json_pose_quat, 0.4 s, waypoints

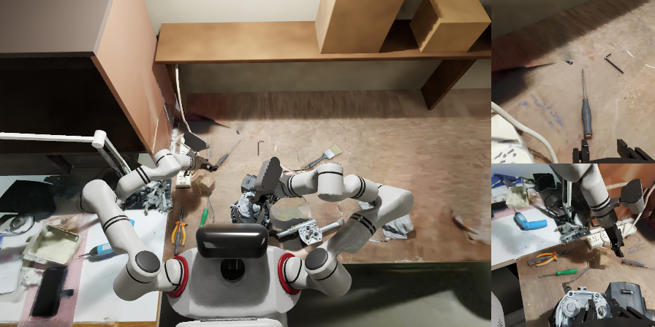R 255 -58 303, 21 56 -80, 94 -35 0, 24. L 470 111 102, 41 -32 -86, -62 -79 0, 45. Camera -101 -35 1204, 46 0 -89, -2 -100 -1
{"right": {"position": [0.255, -0.058, 0.303], "rotation": [0.179, -0.781, -0.540, -0.260], "gripper": 0.024}, "left": {"position": [0.470, 0.111, 0.102], "rotation": [0.086, 0.911, -0.314, 0.254], "gripper": 0.045}}

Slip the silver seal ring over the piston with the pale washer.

{"right": {"position": [0.250, -0.050, 0.299], "rotation": [0.178, -0.780, -0.539, -0.262], "gripper": 0.000}, "left": {"position": [0.470, 0.111, 0.103], "rotation": [0.085, 0.908, -0.321, 0.255]}}
